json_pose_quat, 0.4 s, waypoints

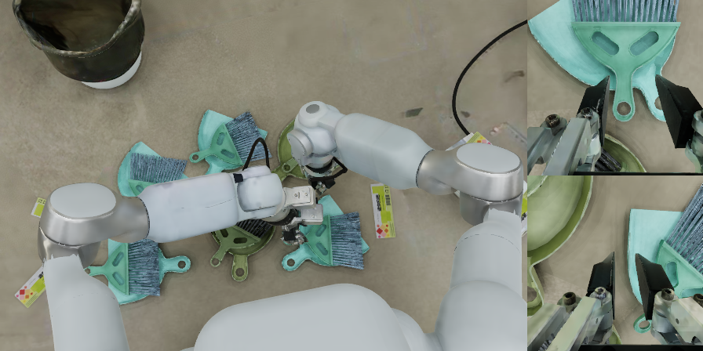R 385 -172 60, -23 -5 -97, -86 -46 22, 17. L 287 -116 94, -18 -35 -92, -97 20 11, 36. Camera 88 22 1473, 25 -5 -97, -20 -98 0
{"right": {"position": [0.385, -0.172, 0.060], "rotation": [0.080, 0.849, -0.516, -0.086], "gripper": 0.017}, "left": {"position": [0.287, -0.116, 0.094], "rotation": [0.181, 0.627, -0.753, 0.078], "gripper": 0.036}}

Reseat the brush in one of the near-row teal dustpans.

{"right": {"position": [0.391, -0.203, 0.064], "rotation": [0.112, 0.838, -0.529, -0.074], "gripper": 0.018}, "left": {"position": [0.287, -0.117, 0.090], "rotation": [0.178, 0.624, -0.757, 0.075]}}
